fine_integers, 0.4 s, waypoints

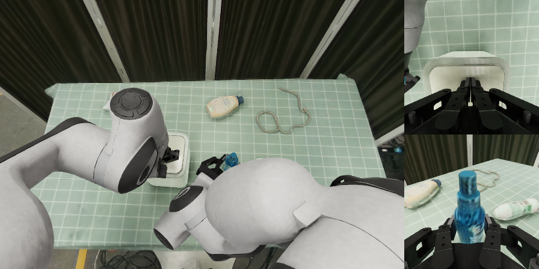R 454 -110 80, 73 -54 -41, -60 -80 0, 38. L 421 103 187, 1 2 -100, 5 100 2, 1. Camera 206 -28 884, 40 2 -92, 3 -100 0
45380,-10969,8013,22673,-7550,14587,3815,42104,10335,18746,794,31338,338,123

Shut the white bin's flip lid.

45262,-10865,7729,22804,-7552,14473,2,41605,9840,17585,794,31421,-14,45
